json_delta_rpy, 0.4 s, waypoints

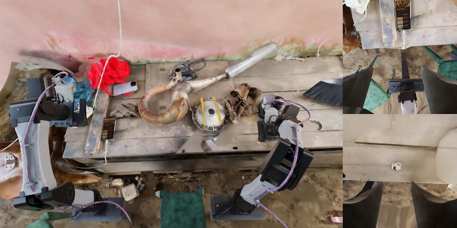R 301 -486 62, 36 3 -93, 9 -100 0, 51. L 277 350 314, 48 -1 -88, -3 -100 0, 87. Camera -88 -38 981, 51 1 -86, -1 -100 -2

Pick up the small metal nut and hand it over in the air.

{"right": {"position": {"x": 14.0, "y": -0.2, "z": -42.8}, "rotation": {"roll": -0.1, "pitch": 6.1, "yaw": -0.3}, "grip": 0.59}, "left": {"position": {"x": 0.2, "y": 0.0, "z": 0.2}, "rotation": {"roll": 0.0, "pitch": -0.1, "yaw": 0.0}}}
